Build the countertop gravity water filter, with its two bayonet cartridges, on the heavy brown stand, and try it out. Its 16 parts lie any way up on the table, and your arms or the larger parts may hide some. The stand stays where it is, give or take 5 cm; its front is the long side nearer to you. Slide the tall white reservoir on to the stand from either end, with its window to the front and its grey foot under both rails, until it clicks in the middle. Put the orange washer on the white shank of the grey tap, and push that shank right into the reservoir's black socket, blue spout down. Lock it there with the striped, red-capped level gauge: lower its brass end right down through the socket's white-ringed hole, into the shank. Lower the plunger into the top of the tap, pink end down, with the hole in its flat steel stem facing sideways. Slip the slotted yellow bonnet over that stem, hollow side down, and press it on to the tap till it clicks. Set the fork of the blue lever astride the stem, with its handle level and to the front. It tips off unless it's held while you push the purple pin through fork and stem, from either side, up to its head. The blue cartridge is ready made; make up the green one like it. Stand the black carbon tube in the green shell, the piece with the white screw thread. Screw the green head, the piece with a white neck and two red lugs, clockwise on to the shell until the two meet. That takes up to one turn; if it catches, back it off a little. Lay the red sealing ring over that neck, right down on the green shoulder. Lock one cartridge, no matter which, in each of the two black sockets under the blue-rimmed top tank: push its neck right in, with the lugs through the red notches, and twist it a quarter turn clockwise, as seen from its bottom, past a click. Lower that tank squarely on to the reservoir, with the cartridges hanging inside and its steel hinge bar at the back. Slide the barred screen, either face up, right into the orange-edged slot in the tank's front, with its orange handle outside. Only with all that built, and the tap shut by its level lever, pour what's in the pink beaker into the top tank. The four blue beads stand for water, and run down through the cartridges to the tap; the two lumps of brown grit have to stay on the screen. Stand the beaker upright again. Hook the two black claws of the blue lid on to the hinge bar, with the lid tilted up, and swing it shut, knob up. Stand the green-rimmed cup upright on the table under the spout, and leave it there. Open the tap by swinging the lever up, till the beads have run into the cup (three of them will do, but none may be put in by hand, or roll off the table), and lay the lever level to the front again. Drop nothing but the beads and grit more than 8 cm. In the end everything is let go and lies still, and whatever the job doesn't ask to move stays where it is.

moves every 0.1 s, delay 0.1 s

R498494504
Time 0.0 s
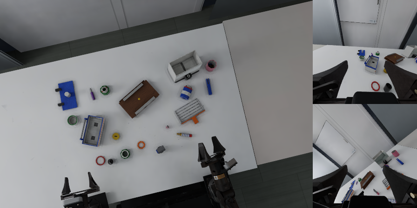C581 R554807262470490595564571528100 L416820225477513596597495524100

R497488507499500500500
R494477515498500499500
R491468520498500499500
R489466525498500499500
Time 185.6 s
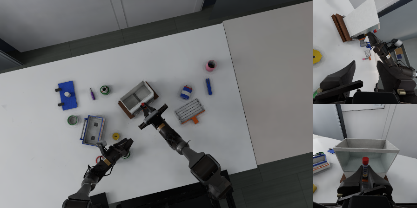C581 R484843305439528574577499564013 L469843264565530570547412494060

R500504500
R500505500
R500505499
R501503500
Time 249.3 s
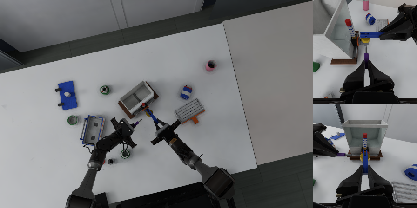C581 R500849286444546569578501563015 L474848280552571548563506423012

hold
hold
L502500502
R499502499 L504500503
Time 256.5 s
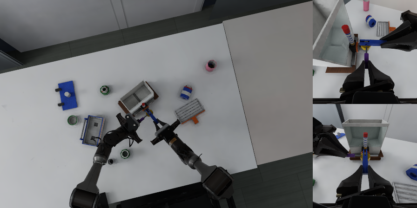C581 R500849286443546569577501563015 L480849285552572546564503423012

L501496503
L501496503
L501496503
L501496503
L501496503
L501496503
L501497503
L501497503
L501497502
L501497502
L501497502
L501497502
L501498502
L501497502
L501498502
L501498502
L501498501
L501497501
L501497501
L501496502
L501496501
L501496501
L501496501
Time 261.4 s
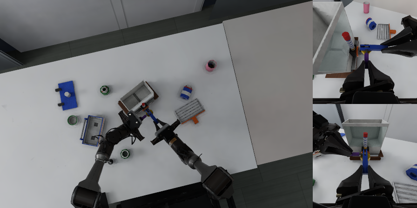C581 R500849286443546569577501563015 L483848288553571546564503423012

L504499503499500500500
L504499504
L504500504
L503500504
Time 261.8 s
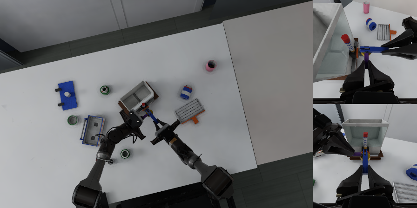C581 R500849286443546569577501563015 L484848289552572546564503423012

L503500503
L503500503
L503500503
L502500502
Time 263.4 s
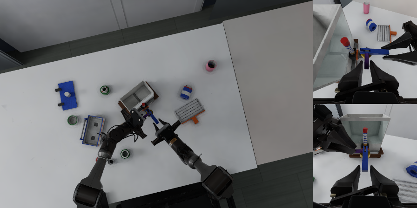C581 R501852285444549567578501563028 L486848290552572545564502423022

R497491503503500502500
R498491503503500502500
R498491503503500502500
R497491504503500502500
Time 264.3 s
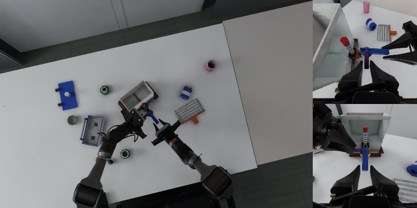C581 R501852285445550567578501563028 L486848290552572545564502423022

R497490504503500503500
R496489504503500503500
R496489504503500503500
R496490504503501503500
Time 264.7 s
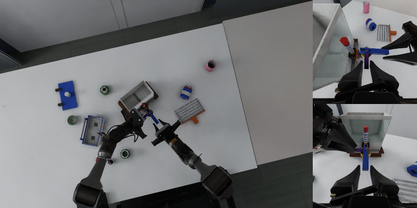C581 R501852284444550567577501564028 L486848290552572545564502423022

R497489504503501503500
R497489505503501503500
R501486501503501503500 L496496497
R504483496503501503500 L493491494
R511478488505499502500 L486482487500501502500
R515473482507497501500 L478477481500503505500
R511476488506498501500 L482485484499502504500
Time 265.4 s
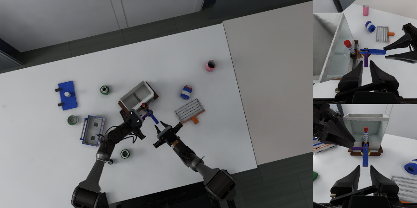C581 R504850281444550566577501564028 L484842288553572546563504422022

R503481492509493498500 L484492482500506509500
R498485495512489495500 L485497478500509514500
R495487494515485493500 L484499473500512518500
R494487495516483492500 L484500471501513519500
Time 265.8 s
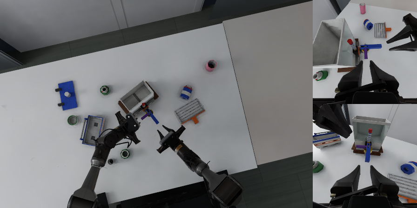C581 R506848276441550564570492571028 L478837283548576543555512418022

R492487497517483493532 L484502470501513520500
R490487497517482494532 L486504469501513520500
R488488497517482495518 L487505468501513519529
R488490496516482495500 L487506468501513519529
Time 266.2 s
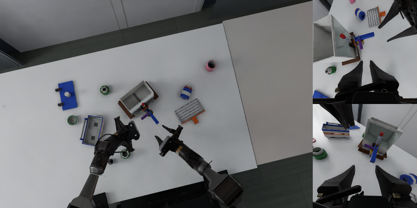C581 R504848273434549557552475581058 L473835274537585538538524411028

R487492496516482495500 L487507468501513519516
R487493496516481495500 L487507469502514520500
R486494497516481495500 L486508469502514520500
R485493498515481496500 L487508469502514520500
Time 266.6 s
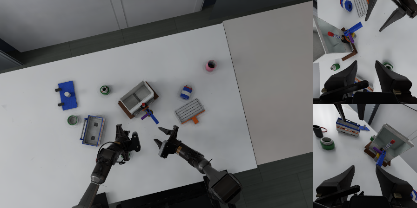C581 R502850270428549548531460586059 L470835265524590536517533407051

R484491499516481497500 L487509469501513519500
R483490499516480498500 L487509470502513519500
R483490499516480499500 L486509470502513520500
R483491499515480499500 L486509471502513520500
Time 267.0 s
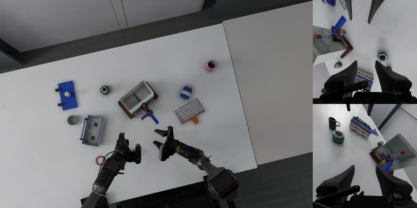C581 R498852268422550538507448585059 L466836255511593536495537407051

R483491499515480500500 L486510472502513520500
R483492499515480500500 L486511472502513520500
R484492499515479501500 L486511472502514520500
R484492499515479501500 L485511473502514520500
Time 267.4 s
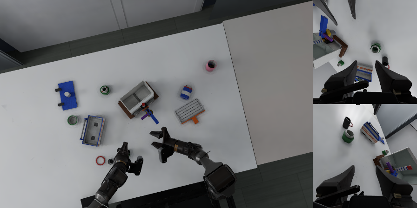C581 R495854265417550525485438577059 L462838246496592539473536411051

R485492499515479502500 L485511474502514520500
R485492499514479502500 L485511475502513520500
R486492500514480502500 L485511476502513520500
R487492500514480503500 L485512477502513520500
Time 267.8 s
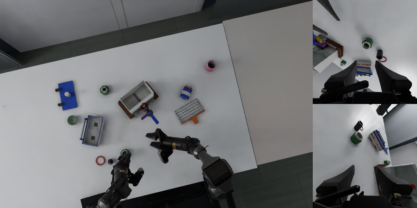C581 R491856264415551511466429562059 L459840238484589543451531418051

R489491500515480503500 L485512479503513520500
R490490500515480503500 L484513480503514520500
R493489501511486504500 L484513483503514520500
R494489502506493504500 L484514485503514521500
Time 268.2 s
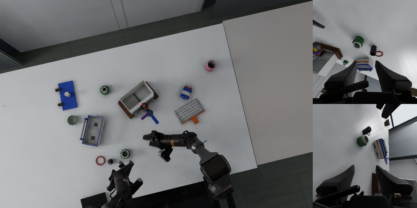C581 R489857263414551499453422542059 L455843231473583550434521428051

R495489503503497504500 L484515489503513521500
R495488505502499505500 L483517493502513521500
R495488505501499505500 L486514496501509516500
R495488505501499505500 L488512500501506511500
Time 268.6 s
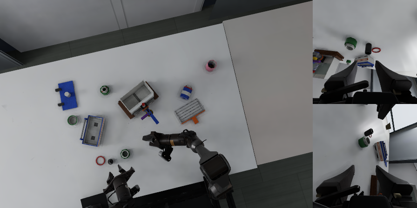C581 R489857262414551497452422539059 L452847228466575557421510440051

R495488505501500504500 L490511503500504508500
R496488505501500504500 L490511504500503507500
R496488505501500504500 L492512504499503506500
R496488505501500504500 L493513503499503505500
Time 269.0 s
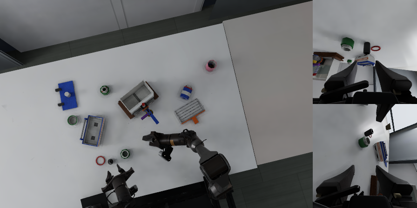C581 R488857262414551497451421538059 L450849229463571560418505443051

R495488505501500505500 L493513503499503505500
R495488505501501505500 L493512502499503504500
R496490504501501504500 L494510501498502503500
R497491504501500503500 L495508499498502503500
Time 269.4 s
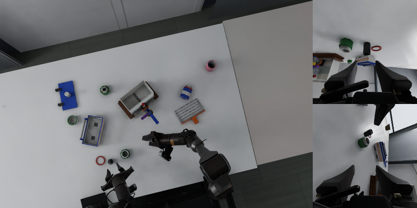C581 R488856262414551496452421538059 L449851231463570561417504444051

R497491504501500503500 L495507498498501503500
R497491503501500503500 L495507498498502503500
R497491503501501503500 L495507498498502503500
R497491503501501503500 L495507498498501503500
R497491503501500503500 L496507498498501503500
R497491503501500503500 L496507498498501503500
R497491503501501503500 L496506498498501503500
R497491503501500503500 L496506498498501502500
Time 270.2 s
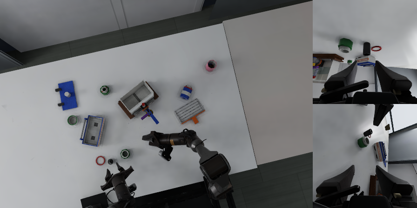C581 R488856263414551497452421538059 L448851231462570561417503445051

R497491503501500503500 L496506498498501502500
R497491503501501503500 L496506498498501502500
R497491503501501503500 L496506498498501502500
R497492503501500503500 L497506498498502502500
R497491503501500503500 L497505498499502502500
R497491503501500503500 L497505498499501503500
R497491503501501503500 L497504499
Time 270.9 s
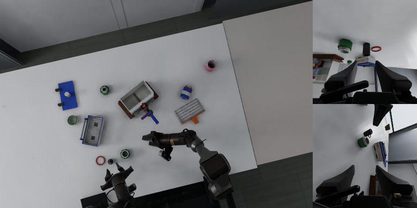C581 R488856263414551497452421538059 L448852231462570560417503445051

R497491503501501503500 L497504499
R497491503501500503500 L497503499
R497491503501500503500 L497503499
R497491503501500503500 L497503499
R497491503501501503500 L497503499
R497491503501501503500 L497503499
R497491503501500503500 L497503499
R497491503501500503500 L497502499
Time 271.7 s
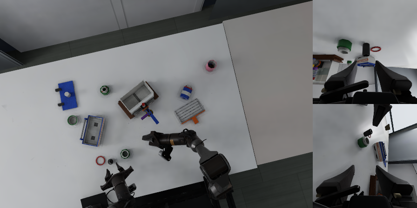C581 R488856263414551497452421538059 L448852231462570560417502445051

R497491503501500503500 L497502499
R497491503501500503500 L498501499
R497491503501501503500
R497491503501501503500
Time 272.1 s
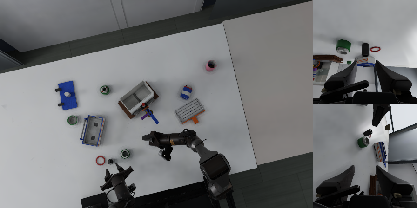C581 R488856263414551497452421538059 L447852231461570560417501445051

R497492503501500503500
R497492503501500503500 L497508506
R497491503501500503500 L495513510
R497491503501500503500 L496516512
R497491503501501503500 L497514511
R497491503501501503500 L497511509
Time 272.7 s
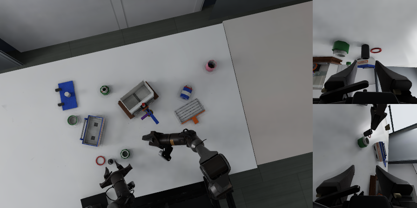C581 R488856263414551497452421538059 L446856233460570560417500445051

R497491503501500503500 L497509507
R497491503501500503500 L498508506
R497491503501501503500 L498508506
R497491503501501503500 L498507506
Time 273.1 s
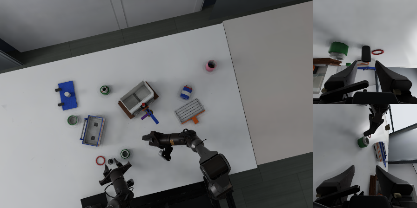C581 R488856263414551497452421538059 L445859236461570560416500445051

R497492503501500503500 L497507505
R497492503501500503500 L498505503
R497491503501500503500 L499504502
R497491503501500503500 L500502501
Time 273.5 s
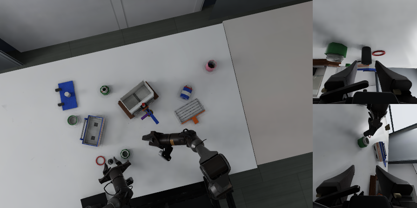C581 R488856263414551497452421538059 L444861237461570560416500445051

R497491503501500503500
R497491503501501503500
R497491503501501503500
R497492503500500503500
R497492503500500503500
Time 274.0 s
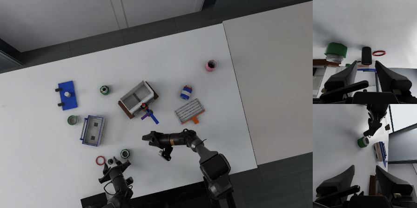C581 R488856263414550497452421538059 L444861237461570560416500445051

R497492503500501503500
R498494502
R498494502
R498494501
R498494502
R498494502
R498494502
R498494502
R498494501
R498495501
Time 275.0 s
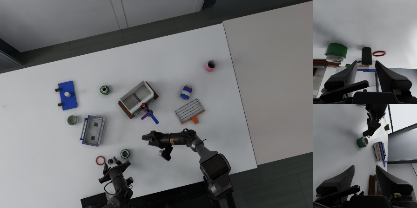C581 R488855263413550497453420538059 L444861237461570560416500445051

R499495502
R499496501
R499496501
R499497501
R499497501
R499497501
R499497501
R499497501
R499497501
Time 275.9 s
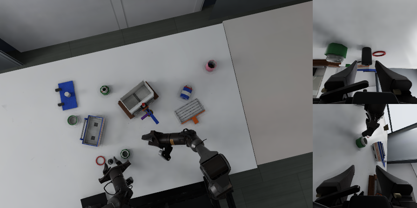C581 R487855263413549497454420538059 L444861237461570560416500445051

R500498501
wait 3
L500500500500499500495
L500500500500499500495
L500500500500499500490
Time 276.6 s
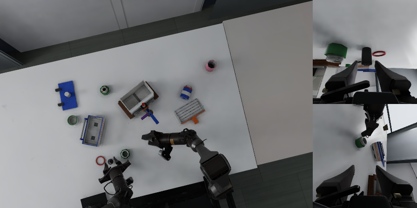C581 R487854263412548497454420538059 L444861237461570560416500445048

L500500500500499500490
L500500500500499500490
L501499500500499500490
L501499500501499500490
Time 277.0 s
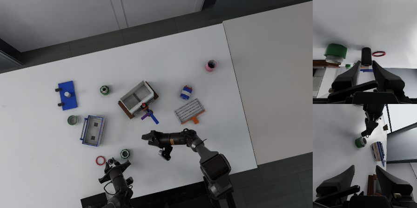C581 R487854263412548497454420538059 L444861237461570560416500445033

L501499500501499499490
L500499500501499499490
L500499500500499500495
L500499500500499500495
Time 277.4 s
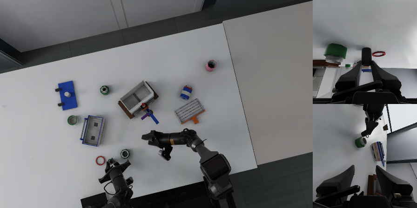C581 R487854263412548497454420538059 L444861237461570560416500445027

L500499500500499500495
L500499500501499499505
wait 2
L500493500
L500486500
L504470503500501500500
L508455505501503501500
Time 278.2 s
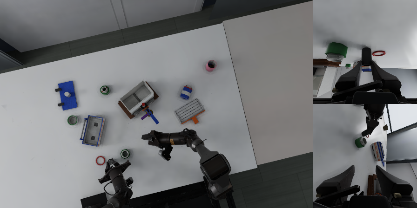C581 R487854263412548497454420538059 L444860237462570560416501446027

L518456512501506501500
L525464516502507501500
L530472518502508501500
L522480512501506501500
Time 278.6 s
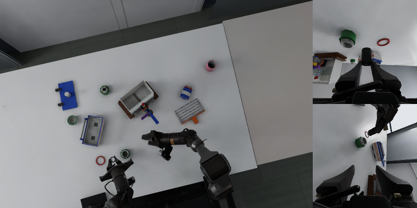C581 R487854263412548497454420538060 L449848241465570563413501451027

L519488511501505501500
L518494510500505501500
L519496510501505501500
L519495510501506500500
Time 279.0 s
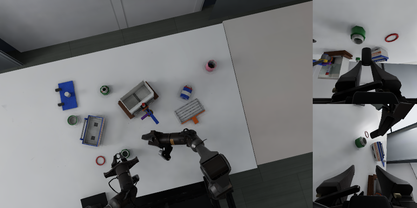C581 R487854263412548497454420538060 L455845245468569565410500456027

L515495508501505500500
L512499506501504500500
L510503504501503499500
L509505504
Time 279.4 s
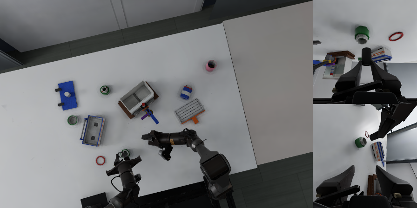C581 R487854263412548497454420538060 L458846246469569566409499459027

L508505503
L506506502
L505507501501502500500
L504506501
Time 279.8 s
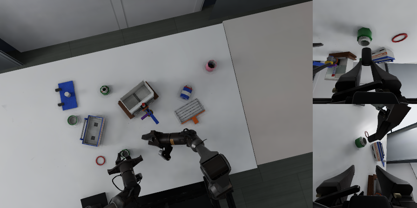C581 R487854263412548497454420538060 L459848247471569567408500460027

L504503501
L504500500
L503499500
L503499500
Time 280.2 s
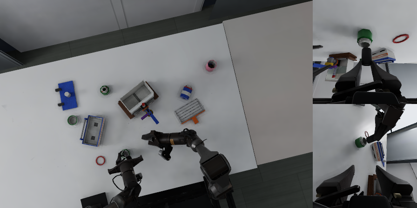C581 R487854263412548497454420538060 L460849247471568567408499461027

L503499500
L503499500
L503499500
L503499500
L502499500
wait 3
L502502500
L503504499
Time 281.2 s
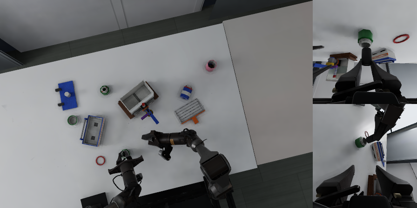C581 R487854263412548497454420538060 L460849247472568567408499462027

L503505499499500499500
L503506498
L502505499
L501503499
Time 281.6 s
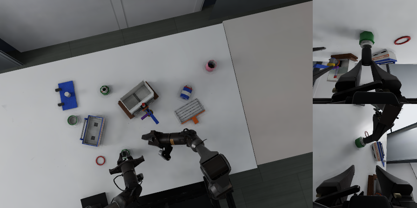C581 R487854263412548497454420538060 L461850247472569567408500462027

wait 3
L499502500
L499503500
L499504500
L499505500
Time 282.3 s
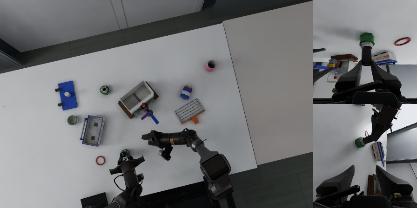C581 R487854263412548497454420538060 L461851247472569567408500462027

L498506500
L498507499500501500500
L498507499
L498507500
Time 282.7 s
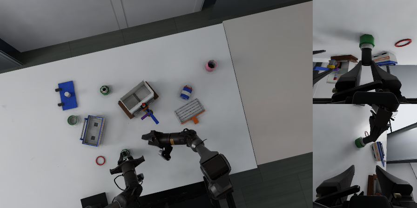C581 R487854263412548497454420538060 L461853247473569567407501462027

L498504500
L498503500
L498501500
L497501500
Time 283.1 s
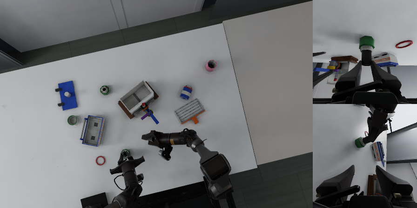C581 R487854263412548497454420538060 L461854247474569567407501463027

L498501500
L498501500
L498501500
L498501500
L498501500
L498501500
L498501500
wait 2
L499503500
L499506500
L500508500
L500509500
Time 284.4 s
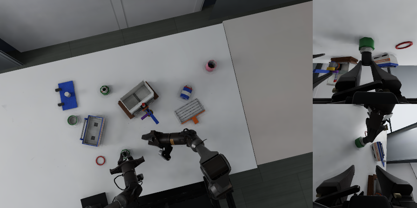C581 R487854263412548497454420538060 L461855247473569567407500463028

L500506500
L500505501
L500506501
L500505500
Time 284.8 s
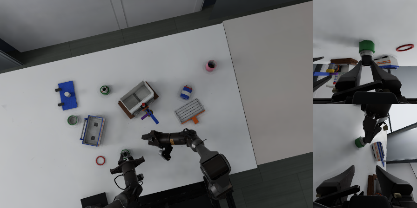C581 R487854263412548497454420538060 L461858247474569567407500463028

L500503500
hold
hold
hold
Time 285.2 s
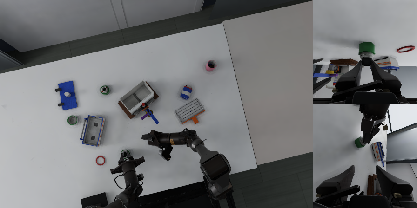C581 R487854263412548497454420538060 L461859247474569567407500463028

L500499500500500500514
L500499500500500500512
L500499500500500500506
hold
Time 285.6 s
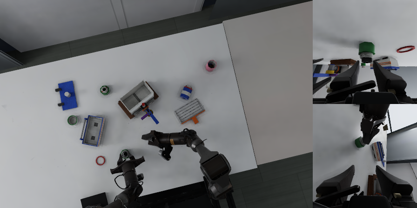C581 R487854263412548497454420538060 L461859247474569567407500463039

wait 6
R501498501500503502500 L502495496
R503497501499506504500 L504490491
R510493503497512507500 L505483485500498497500
R517490505495516508500 L507477480500497495500
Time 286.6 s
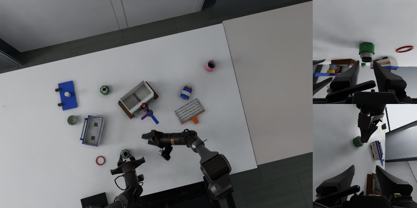C581 R488853264411546501459418540060 L462858245474570567407501463039

R524486508494519510500 L504481485500493489500
R528482510494519510500 L502488491499490483500
R531480511495519511500 L501493496499488480500
R532479511495519511500 L501497497499487478500
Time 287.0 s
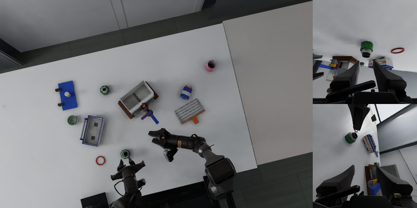C581 R495848268409536518477417551060 L463852240479573565410512457039

R533479511494520511500 L500500497498487478500
R534478511494520511500 L499501497498487478500
R535478511493519511500 L499502497498486478500
R536478512493519511500 L499502497498486478500
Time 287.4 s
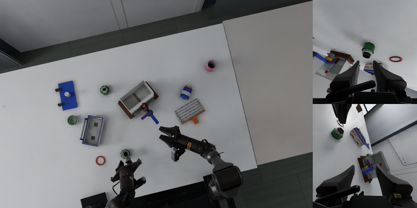C581 R507839272411526538500418557060 L463852240487578561422530445039

R524486507494513508500 L501501497498490484500
R524486506494513508500 L501500498498490484531
R528484507494515509500 L500500498498488483531
R523488505494512507500 L500501498498490486516
